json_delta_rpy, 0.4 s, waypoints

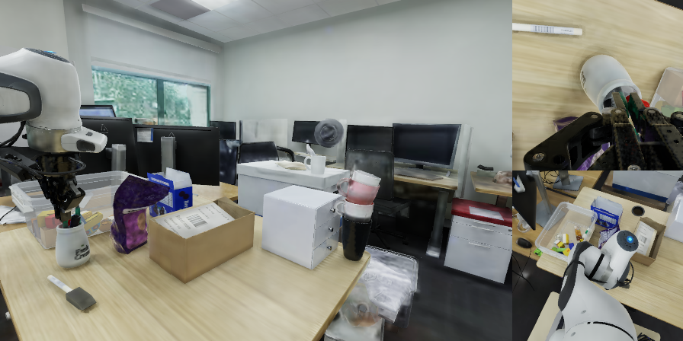R 334 78 137, 5 25 -97, -19 95 23, 13. Camera 138 -597 360, 81 56 -19, 57 -82 3

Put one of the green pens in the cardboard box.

{"arm": {"position": {"x": 0.2, "y": -2.0, "z": 0.0}, "rotation": {"roll": -0.3, "pitch": 0.3, "yaw": 0.0}, "grip": 0.00}}
